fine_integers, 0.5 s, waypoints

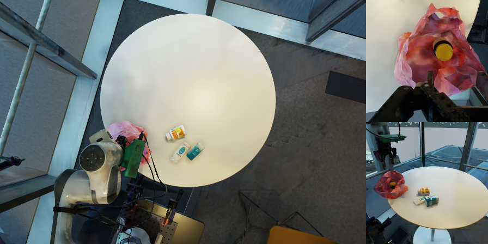R 422 172 257, 0 0 -100, -99 -12 0, 58. Camera 544 -40 1276, 8 3 -100, 37 -93 0
42233,17159,25714,23464,-20851,-29,5800

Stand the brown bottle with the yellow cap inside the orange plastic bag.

42114,17086,25558,23467,-20863,-21,5776
